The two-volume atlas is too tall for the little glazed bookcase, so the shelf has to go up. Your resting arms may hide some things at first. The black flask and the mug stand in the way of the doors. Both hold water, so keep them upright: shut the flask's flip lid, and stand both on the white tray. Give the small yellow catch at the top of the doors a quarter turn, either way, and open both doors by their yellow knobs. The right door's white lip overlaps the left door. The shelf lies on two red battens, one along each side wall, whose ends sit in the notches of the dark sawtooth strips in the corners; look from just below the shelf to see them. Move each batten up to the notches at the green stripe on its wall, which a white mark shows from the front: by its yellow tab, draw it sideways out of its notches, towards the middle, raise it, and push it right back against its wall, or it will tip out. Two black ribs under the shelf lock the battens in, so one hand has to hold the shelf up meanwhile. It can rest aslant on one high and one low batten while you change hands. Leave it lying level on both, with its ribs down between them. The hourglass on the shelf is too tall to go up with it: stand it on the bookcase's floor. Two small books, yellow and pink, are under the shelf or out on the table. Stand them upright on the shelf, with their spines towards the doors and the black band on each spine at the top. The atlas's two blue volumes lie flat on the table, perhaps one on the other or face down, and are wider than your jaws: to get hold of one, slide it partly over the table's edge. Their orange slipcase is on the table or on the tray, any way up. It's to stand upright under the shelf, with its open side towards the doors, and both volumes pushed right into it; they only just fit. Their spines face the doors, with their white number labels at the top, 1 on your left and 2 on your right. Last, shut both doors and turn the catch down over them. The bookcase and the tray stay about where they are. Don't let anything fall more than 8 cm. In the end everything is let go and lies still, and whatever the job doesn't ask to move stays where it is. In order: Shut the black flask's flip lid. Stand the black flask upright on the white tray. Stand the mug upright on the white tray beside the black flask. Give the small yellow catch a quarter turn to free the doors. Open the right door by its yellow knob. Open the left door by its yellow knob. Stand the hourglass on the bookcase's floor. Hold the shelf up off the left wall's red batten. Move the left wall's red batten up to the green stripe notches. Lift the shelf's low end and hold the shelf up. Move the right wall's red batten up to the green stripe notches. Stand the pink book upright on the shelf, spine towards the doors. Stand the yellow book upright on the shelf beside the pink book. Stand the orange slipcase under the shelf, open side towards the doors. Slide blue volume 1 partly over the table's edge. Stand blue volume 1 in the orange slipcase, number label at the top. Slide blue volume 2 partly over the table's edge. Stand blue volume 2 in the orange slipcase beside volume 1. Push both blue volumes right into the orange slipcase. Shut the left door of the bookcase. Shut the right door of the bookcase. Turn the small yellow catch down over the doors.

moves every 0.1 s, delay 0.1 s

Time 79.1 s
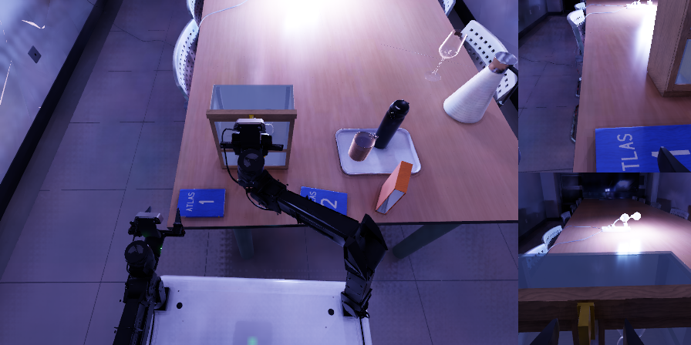C559 R490655387508499600600502492039 L416708344507513599600504492088

R495511507497498496500
R495511508497498497500
R495511509497498497500
R495511507497498496500
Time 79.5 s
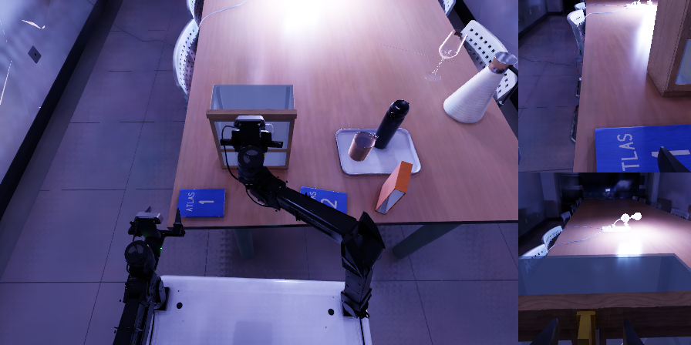C559 R490655390508500600600502492039 L416708344507513599600504492088

R495511504497498496500
R495511502497498496500
R495511502497498496495
R495511502497498496495
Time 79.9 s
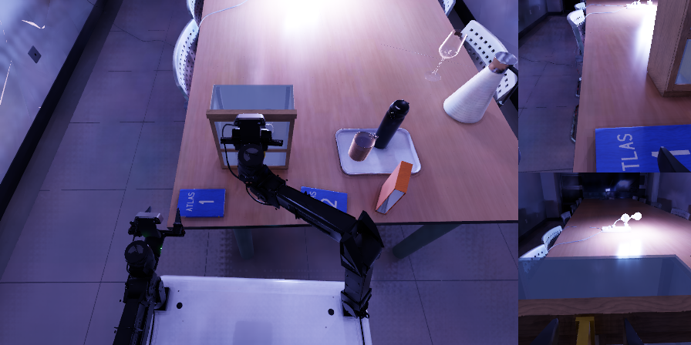C559 R490655391508500600600502492038 L416708344507513599600504492088

R495511502497498496492
R495512502497498496492
R495512502497498496492
R497509501498498497492
